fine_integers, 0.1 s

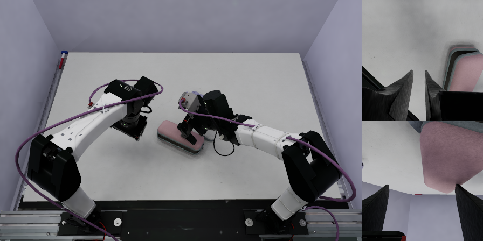R 325 -19 95, 44 67 -59, -87 49 -8, 92. L 255 159 136, 16 20 -97, 90 -43 6, 16. Camera -169 25 942, 52 -2 -86, 0 -100 2
32476,-1865,9471,-11776,19193,4884,9156,25531,15911,13567,-25559,-16266,-3735,1560

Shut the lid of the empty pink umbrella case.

31907,-1773,7015,-11828,19372,4870,9194,25128,16414,14274,-25730,-15960,-3763,1501
